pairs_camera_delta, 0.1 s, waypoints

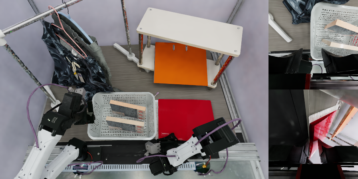R 203 260 939, -1 -35 94, -6 -94 -35, 34. L -234 136 847, 11 -6 99, 99 -8 -11, 72. Camera 961, -3 -51 -86

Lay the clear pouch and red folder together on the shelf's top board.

R: position x=+6 y=-24 z=-32 rotation rx=+12.7 ry=-0.4 rz=-0.7 grip=-34 | L: position x=-1 y=+1 z=+0 rotation rx=-0.3 ry=+0.2 rz=+0.2 grip=+1
